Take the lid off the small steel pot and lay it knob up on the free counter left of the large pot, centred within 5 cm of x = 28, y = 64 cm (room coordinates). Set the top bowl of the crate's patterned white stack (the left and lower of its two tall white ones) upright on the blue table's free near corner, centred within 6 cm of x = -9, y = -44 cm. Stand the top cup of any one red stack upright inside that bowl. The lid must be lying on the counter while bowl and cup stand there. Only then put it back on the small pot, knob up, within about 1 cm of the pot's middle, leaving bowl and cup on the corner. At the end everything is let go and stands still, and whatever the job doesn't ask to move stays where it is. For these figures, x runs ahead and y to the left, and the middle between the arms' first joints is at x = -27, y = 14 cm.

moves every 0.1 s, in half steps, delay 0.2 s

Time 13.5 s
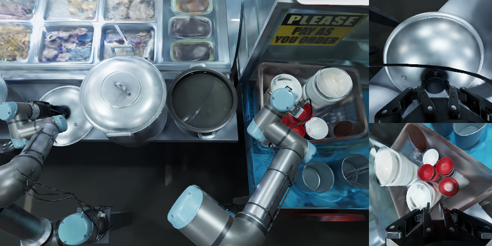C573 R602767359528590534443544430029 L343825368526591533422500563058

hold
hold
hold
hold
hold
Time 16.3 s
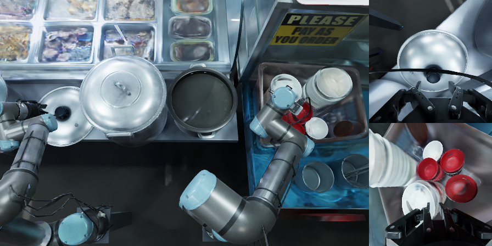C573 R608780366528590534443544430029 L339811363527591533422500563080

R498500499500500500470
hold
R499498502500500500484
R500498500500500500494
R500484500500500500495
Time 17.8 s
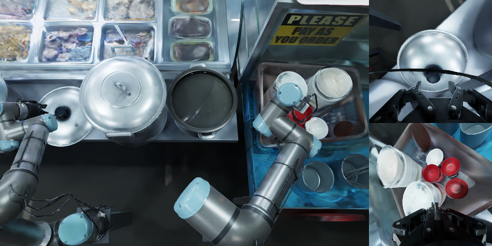C573 R608766364528590533443543430004 L339811363526591533422500563080

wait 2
R499504502
R499504502
R499504502
R499504502
R497506501
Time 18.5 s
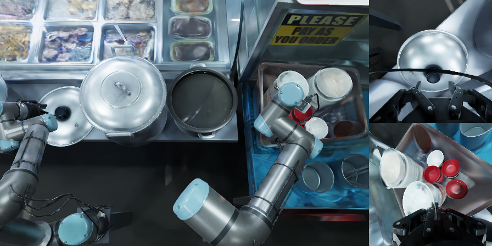C573 R608765363528590534443544430004 L339811363526591533422500563080

R498504499
hold
hold
hold
hold
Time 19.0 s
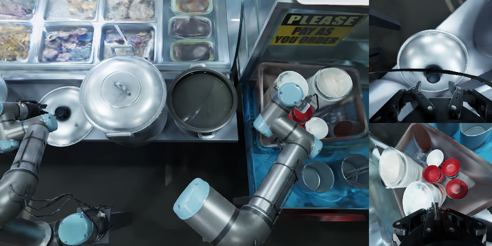C573 R608765363528590534443544430004 L339811363527591533422500563080

hold
R501488479500496500495
R501478456500492500495
R503466410500486500495
R506460372501482498495
R508466333503470499495
R511474306503460497495
R511484289503456497495
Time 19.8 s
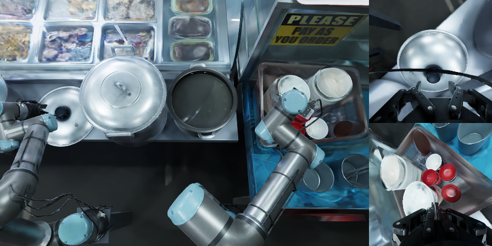C573 R608762354526590535447544427004 L339811363527591533422500563080

R512492281503454497495
R511496276503454497495
R511498276503456497495
R512500274503456497495
R511502276503456497495
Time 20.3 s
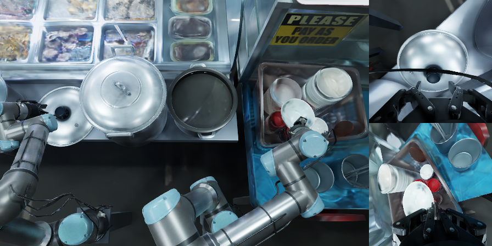C573 R611759322519590541464545418004 L339811363527591533422500563080

R511512276503454497495
R511520278506450496495
R511548289506448496495
R511574295506444496495
R508620331506446496495
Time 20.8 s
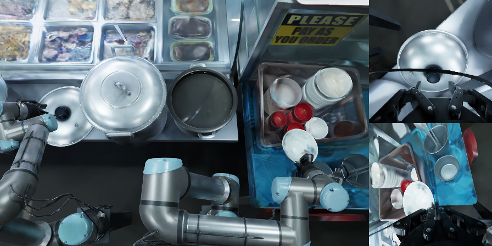C573 R613761288509589544485545412004 L339811363526591533422500563080

R504660365506446496495
R500690413505450498495
R498710448503452497495
R497714473503460497495
R496712488503466497495
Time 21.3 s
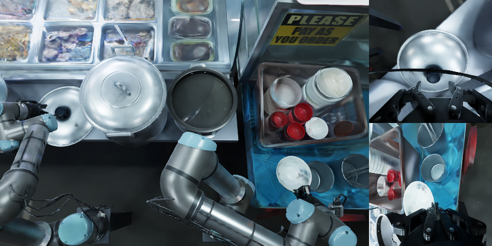C573 R615780265498588547510547412004 L339811363526591533422500563080

R495682496501476498495
R496652501501484498495
R496614501500492500495
R497586501
R497556501
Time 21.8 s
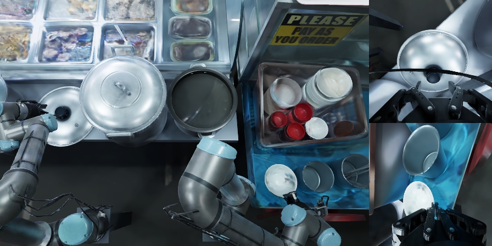C573 R614809262491588547525548416004 L339811363526591533422500563080

R499534502
R499518502
R500508500
hold
hold
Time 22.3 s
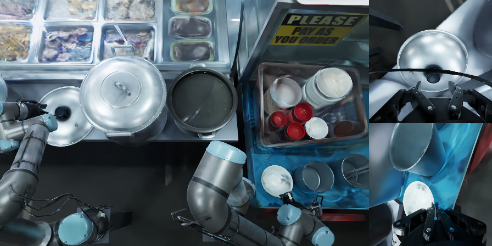C573 R614817262491588547525548416004 L339811363526591533422500563080

hold
hold
R500500500501500498540
R500500500501500498540
R502478488500500500540
R506454479500500500540
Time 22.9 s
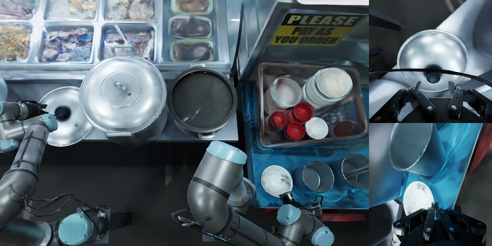C573 R614818262491588547526548416004 L339811363526591533422500563080

R507414470497508501540
R507382469494516504540
R504342482488538509540
R501314496485558512540
R497298525481574517532
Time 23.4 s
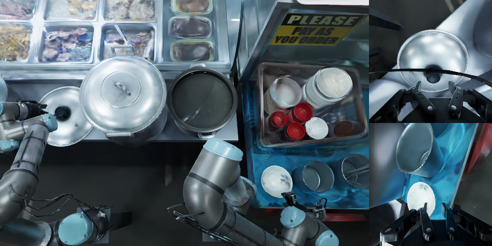C573 R615809259492588547523547415050 L339811363526591533422500563080

R493292549479584518518
R489316588479588518505
R485342616477590517500
R484380639477592517500
R484410650477592517500
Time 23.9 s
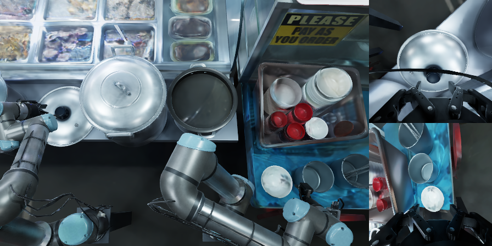C573 R615781264500592539486539409087 L339811363526591533422500563080

R483436668476594519500
R483452687476598519500
R482468713476602519500
R482478736474606520500
R478486758474610520500
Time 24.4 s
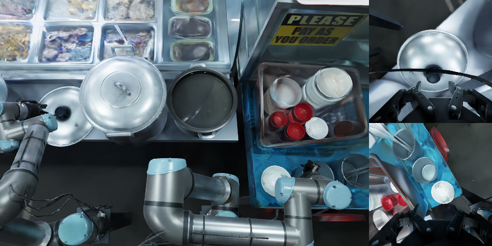C573 R613769283506596527447526419087 L339811363526591533422500563080

R475492778472614519500
R475498778471616521500
R473502773469620521500
R472518758472610519500
R472532741473598516500
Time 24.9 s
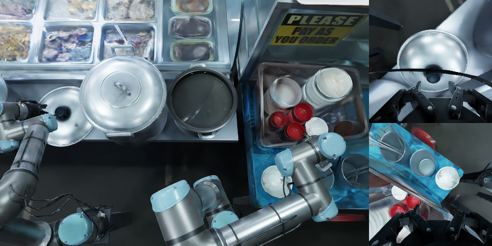C573 R612766309505599514416511446087 L339811363526591533422500563080

R474556699479574511500
R479574652485550507500
R484562596490528503500
R491544554496514501500
R494526528498506499500
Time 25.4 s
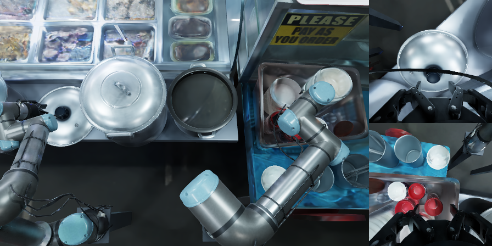C573 R609771339500600501401500485087 L339811363526591533422500563080

R497512514
R499506508
R499504504
hold
hold
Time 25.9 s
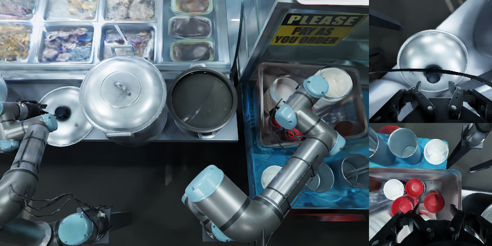C573 R608775344500600500401500489087 L339811363526591533422500563080

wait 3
R499518497
R499538497
R499554497
R499564497
R499562497
R499556497
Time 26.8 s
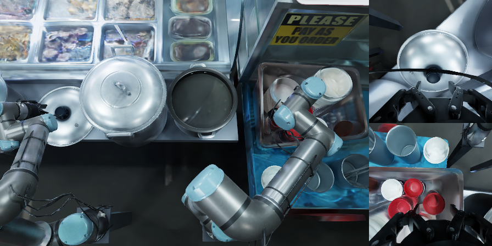C573 R608779344500600500401500490087 L339811363526591533422500563080

R501540498
R500526500
R500514500
R500506500
hold
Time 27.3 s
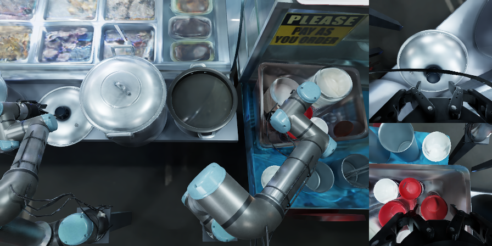C573 R608787344500600500401500490087 L339811363526591533422500563080

hold
hold
R502500501500500500460
R502500501500500500460
R502500501500500500460
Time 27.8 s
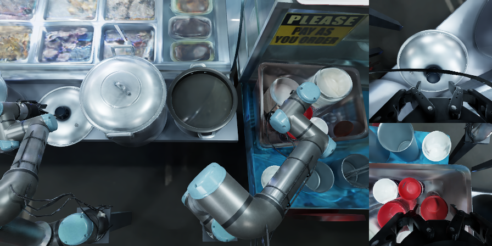C573 R608787344500600500401500490087 L339811363526591533422500563080

hold
R500482500500500500460
R500464500500500500460
R500428500500508500460
R500396500500514500490
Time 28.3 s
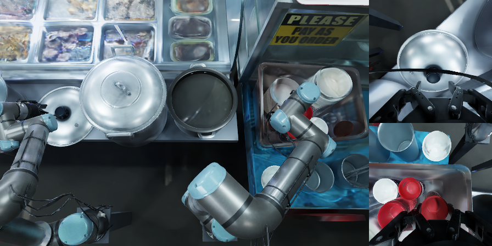C573 R608787344500600500401500489075 L339811363526591533422500563080

R502384460500528500490
R503382420500540500490
R505408370500548500490
R506436332500552500490
R505464306500554500490
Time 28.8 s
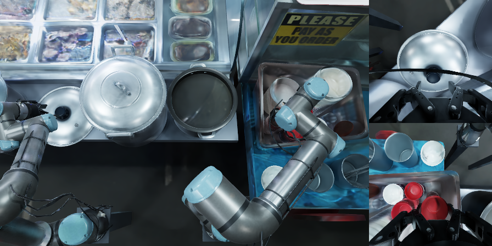C573 R608774340500600499400500499075 L339811363526591533422500563080

R504484291500554500490
R504502284500556500490
R504516284500558500490
R502548294500564500490
R501576305500568500490
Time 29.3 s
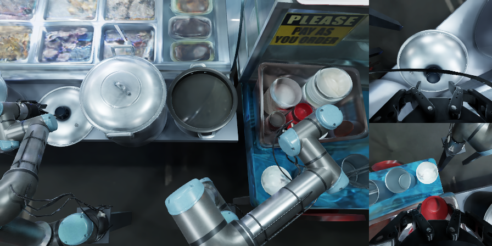C573 R610768312500600499404500527075 L339811363526591533422500563080

R500618336500566500490
R500652366501564498490
R500672406501560498490
R498684440500554500490
R498664465500546500490
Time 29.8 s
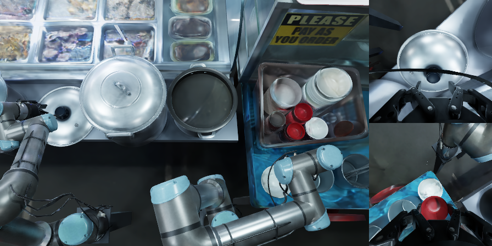C573 R611780285500600500418500557075 L339811363526591533422500563080

R496642482500536500490
R497598490500524500490
R497562497500516500490
R496534499500508500490
R498518499
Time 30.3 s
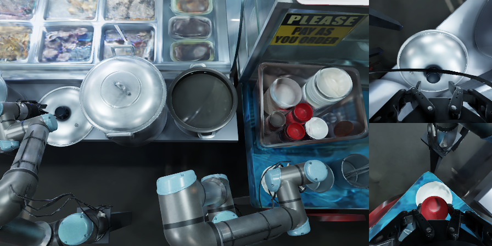C573 R611803279500600500432500574075 L339811363526591533422500563080

R498508499
R498504499
hold
hold
hold
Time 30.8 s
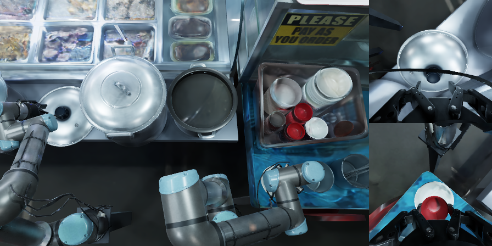C573 R610806279500600500434500575075 L339811363526591533422500563080

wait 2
R496522499
R492546499
R492570499
R492586499
R496582501
R496572501
R497552501
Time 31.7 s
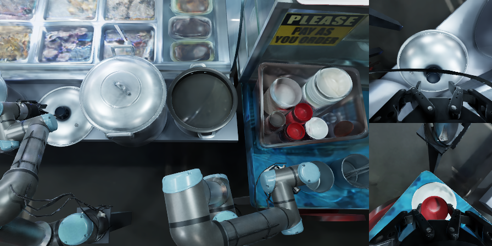C573 R609813278500600500434500575075 L339811363526591533422500563080

R497532501
R500518500
R500510500
R500504500
hold
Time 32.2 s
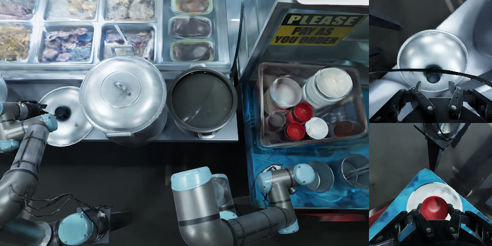C573 R609821278500600500434500576075 L339811363526591533422500563080

hold
hold
hold
R500500500500500500514
R500500500500500500510
R500474500500500500510
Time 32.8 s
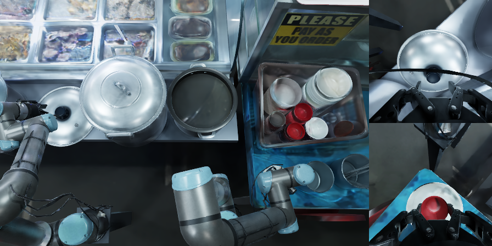C573 R609821278500600500434500575075 L339811363526591533422500563080

R500448500500500500510
R500396500503498503507
R500352500507498505500
R501314503511494510500
R501286504516490514500
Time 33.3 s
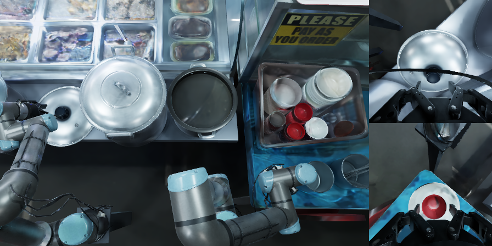C573 R609816278499600500434499575085 L339811363526591533422500563080

R517280530520486520500 L506516506
R533282555523484523500 L511534510
R563318597525482524500 L518556519
R586352631525482526500 L523574523
R603392655523484523500 L523576523
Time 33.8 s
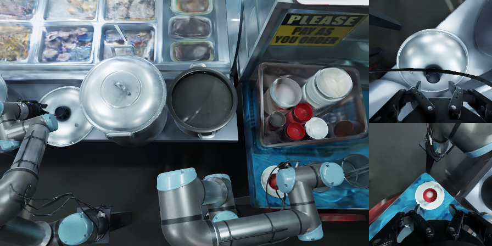C573 R611786281491599508431488571084 L339812363527591533422500563080

R614422667522484523500 L522572523
R604446653518488519500 L518562519
R592462633515490516500 L515554516
R563476595510492512500 L511538510
R539486561508496507500 L506526506
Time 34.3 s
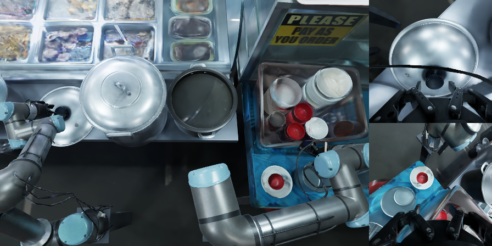C573 R626769303478596518427471562084 L343822367527591533422500563080

R522492533505498504500 L503516503
R511496517 L502508501
R505498508 L502506501
R503498503
hold
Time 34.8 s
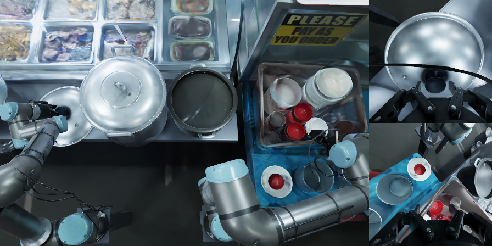C573 R632767312474594522427466559084 L344826368527591533422500563080

hold
hold
hold
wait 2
L500498500500500500460
L500498500500500500460
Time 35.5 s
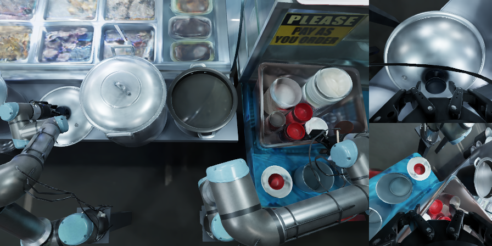C573 R633767313473594522427465559084 L344826368526591533422500563080

L500498500500500500460
hold
L500498500500500500460
L500498500500500500460
L500478500500500500460
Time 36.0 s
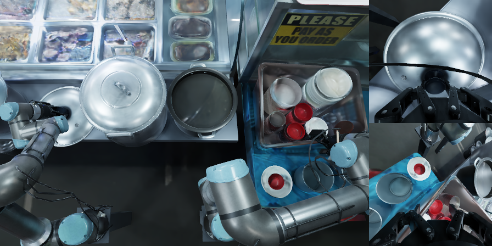C573 R633767312473594522427466559084 L344826368526591532422500563058

L499458502500500500460
L497414501
L497376503
L497334503
L497304501
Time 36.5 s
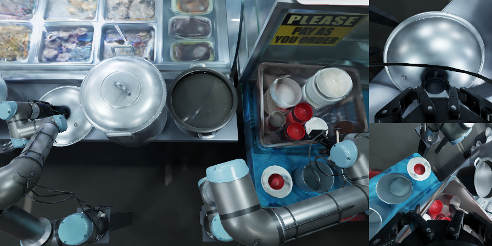C573 R633767312473594522427466559084 L344822368527591532422501563058

L497284501
L498272499
L494266500
L492264499
L482262498
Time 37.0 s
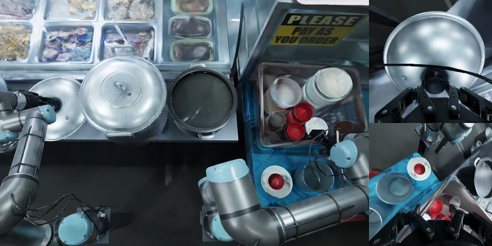C573 R633767312473594522427466559084 L344793368527591532422501563058

L475262497
L475262497
L478262496
L520278497
L560292498
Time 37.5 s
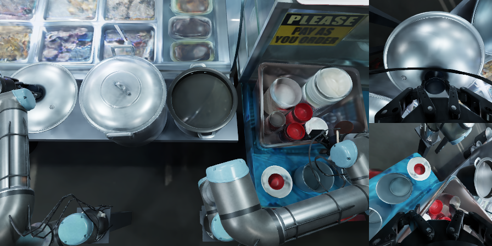C573 R633767312473594522427466559084 L341758369527591532422501563058

L620336499
L663374502
L697418503
L716450504
L726474504
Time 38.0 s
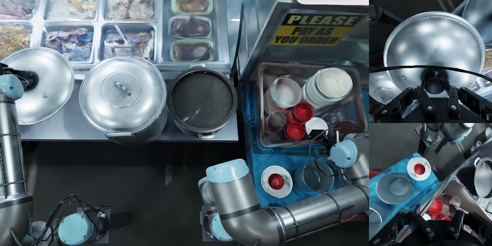C573 R633767312473594522427466559084 L352730369526591532422500563058

L731488503
L733494504
L735498505
L735498505
L735498505
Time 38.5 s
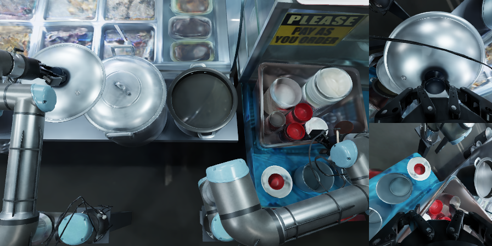C573 R633767312473594522427466559084 L386726369526591532422500563058

L735498505
L735498505
L736500505
L736500505
L738500506
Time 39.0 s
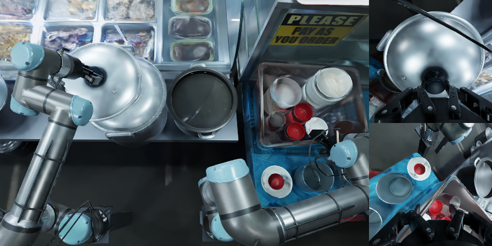C573 R633767312473594522427466559084 L421726370526591532422500563058

L738500506
L738500506
L738500506
L738500506
L738500506
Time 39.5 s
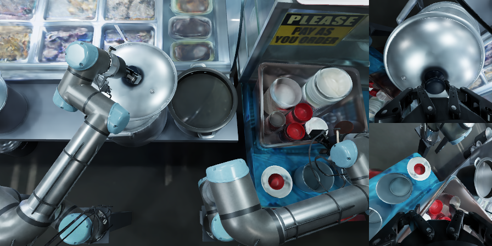C573 R633767312473594522427466559084 L456726371526591532422500563058

L739500504
L739502504
L737510503
L736518505
L722554504
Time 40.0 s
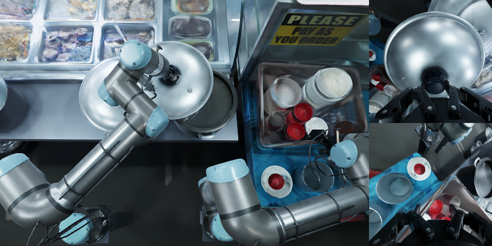C573 R633767312473594522427466559084 L492725372526591532422500563058

L709586504
L661634503
L618672504
L561692503
L516706502
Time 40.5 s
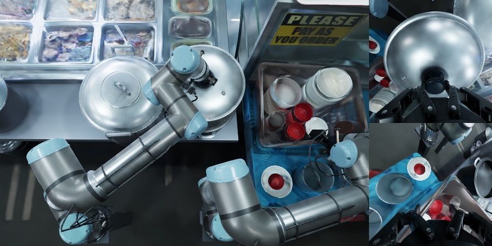C573 R633767312473594522427466559084 L521732372526591532422500563058

L489682500
L475658499
L477608500
L480566501
L489534500
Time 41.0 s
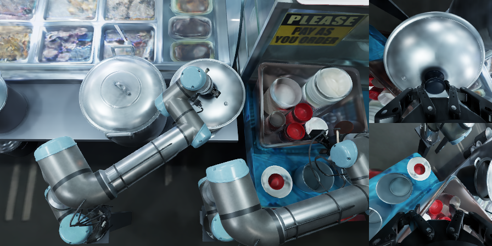C573 R633767312473594522427466559084 L527762373526591532422500563058

L493516502
L497506501
hold
hold
hold
